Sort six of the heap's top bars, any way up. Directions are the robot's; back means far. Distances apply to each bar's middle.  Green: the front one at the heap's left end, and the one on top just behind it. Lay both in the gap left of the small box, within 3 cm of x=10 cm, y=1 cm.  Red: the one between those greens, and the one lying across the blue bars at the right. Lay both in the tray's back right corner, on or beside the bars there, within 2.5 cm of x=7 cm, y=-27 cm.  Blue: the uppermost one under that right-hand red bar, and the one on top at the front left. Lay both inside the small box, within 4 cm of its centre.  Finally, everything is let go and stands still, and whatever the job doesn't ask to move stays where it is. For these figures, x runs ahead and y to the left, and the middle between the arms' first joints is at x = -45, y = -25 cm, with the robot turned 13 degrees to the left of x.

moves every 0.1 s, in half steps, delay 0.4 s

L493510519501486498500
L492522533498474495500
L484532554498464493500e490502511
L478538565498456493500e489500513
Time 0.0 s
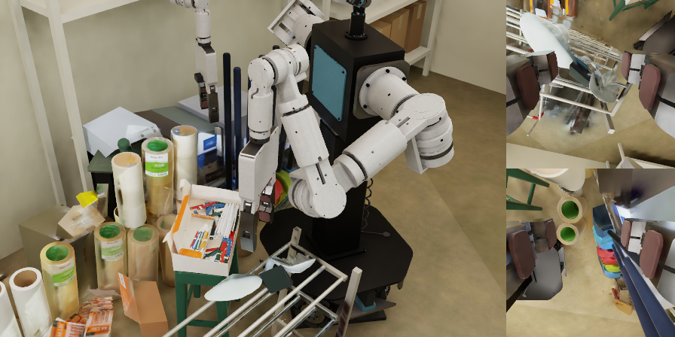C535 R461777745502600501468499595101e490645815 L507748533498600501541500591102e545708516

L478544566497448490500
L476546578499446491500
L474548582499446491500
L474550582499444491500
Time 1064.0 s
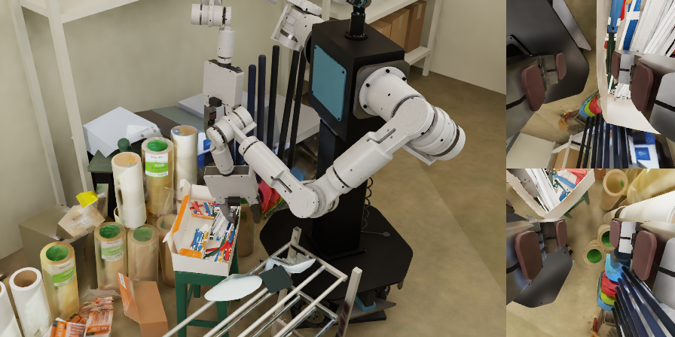C535 R472779697491599490429500570071e469655786 L496828645518593531403512520080e541748566

hold
hold
hold
hold
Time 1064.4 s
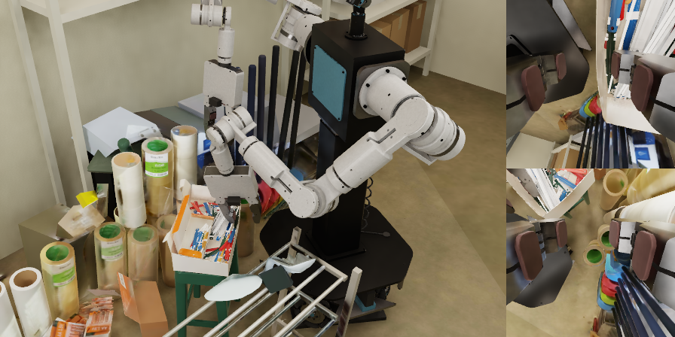C535 R472779697491599490429500570070e469655786 L496828645518593531403512520080e541748566

hold
hold
hold
hold
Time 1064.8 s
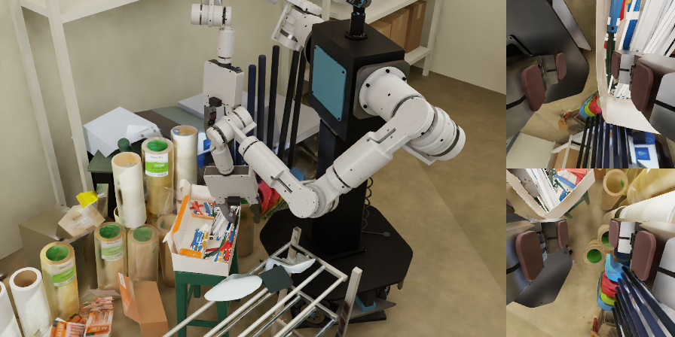C535 R472779697491599490429500570070e469655786 L496828645518593531403512520080e541748566

hold
hold
hold
hold
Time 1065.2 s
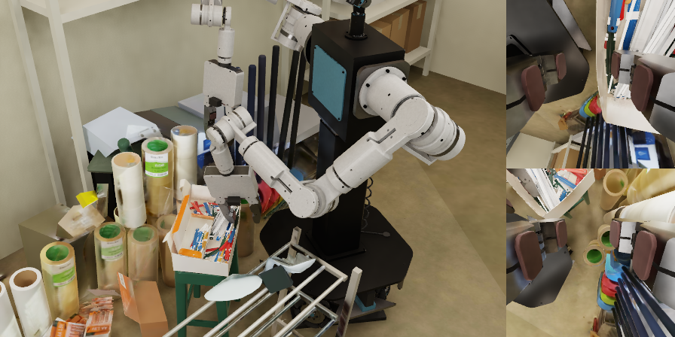C535 R472779697491599490429500570071e469655786 L496828645518593531403512520080e541748566

hold
hold
hold
hold
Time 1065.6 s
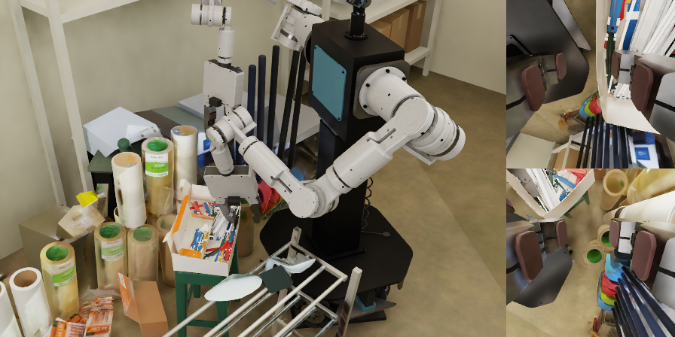C535 R472779697491599490429500570070e469655786 L496828645518593531403512520080e541748566

hold
hold
hold
hold
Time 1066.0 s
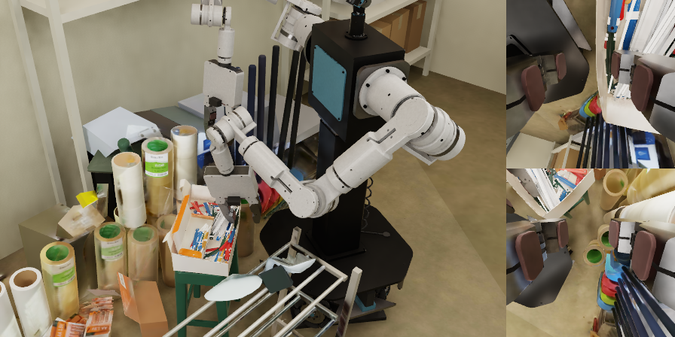C535 R472779697491599490429500570070e469655786 L496828645518593531403512520080e541748566

hold
hold
hold
hold
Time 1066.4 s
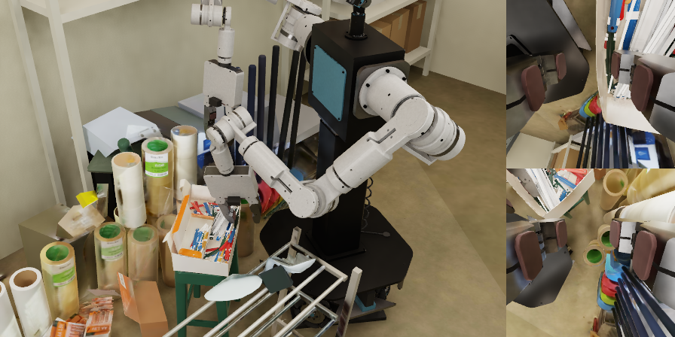C535 R472779697491599490429500570071e469655786 L496828645518593531403512520080e541748566

hold
hold
hold
hold
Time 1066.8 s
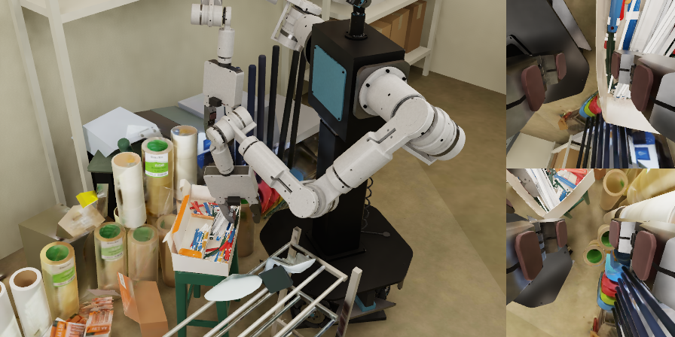C535 R472779697491599490429500570070e469655786 L496828645518593531403512520080e541748566

hold
hold
hold
hold
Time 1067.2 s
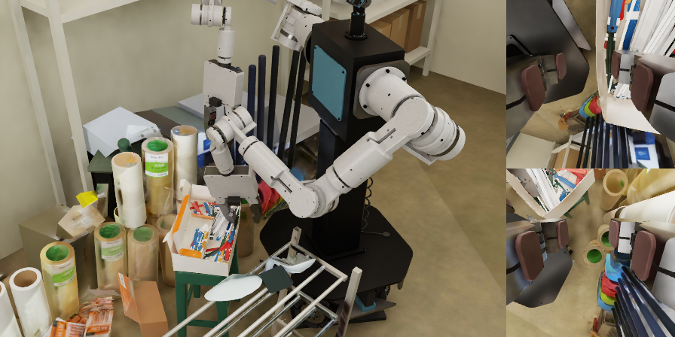C535 R472779697491599490429500570070e469655786 L496828645518593531403512520080e541748566

hold
hold
hold
hold
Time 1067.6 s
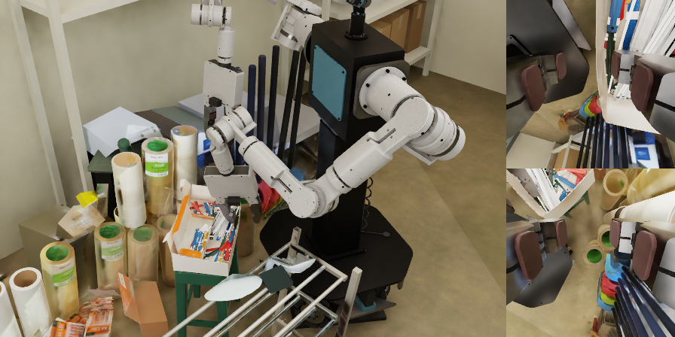C535 R472779697491599490429500570071e469655786 L496828645518593531403512520080e541748566

hold
hold
hold
hold
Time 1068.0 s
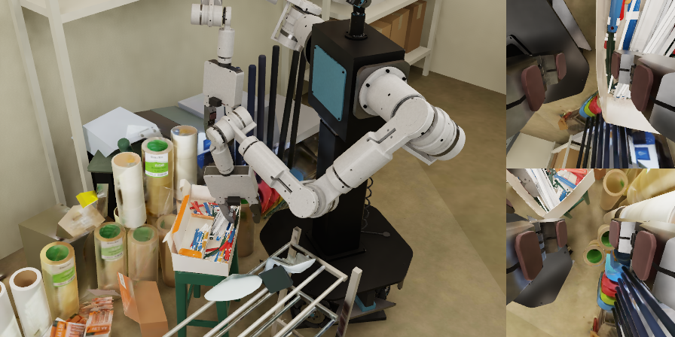C535 R472779697491599490429500570070e469655786 L496828645518593531403512520080e541748566

hold
hold
hold
hold
